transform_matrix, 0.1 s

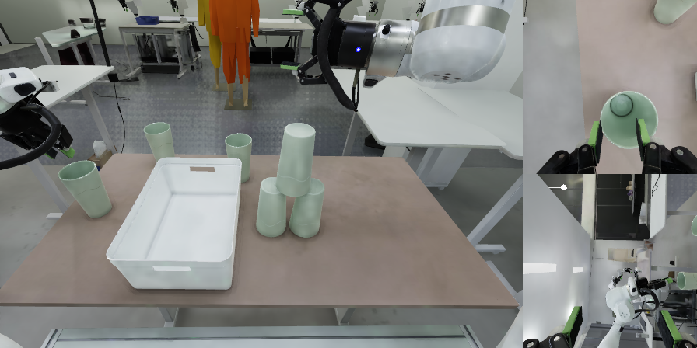R 463 -35 482, 35 94 -1, 0 -1 -100, 83. L 451 519 214, 35 -7 -93, 0 -100 7, 39. Camera -79 11 576, 78 -2 -63, -1 -100 2
right matrix: 0.937 0.001 0.349 0.463 -0.349 -0.007 0.937 -0.035 0.003 -1.000 -0.006 0.482; gripper: 0.083
left matrix: 0.937 -0.002 0.348 0.451 0.023 -0.997 -0.069 0.519 0.347 0.073 -0.935 0.214; gripper: 0.039

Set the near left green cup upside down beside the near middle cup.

right matrix: 0.935 0.000 0.355 0.463 -0.355 -0.005 0.935 -0.029 0.002 -1.000 -0.004 0.486
left matrix: 0.937 -0.004 0.349 0.453 0.021 -0.997 -0.068 0.531 0.349 0.071 -0.935 0.207; gripper: 0.040
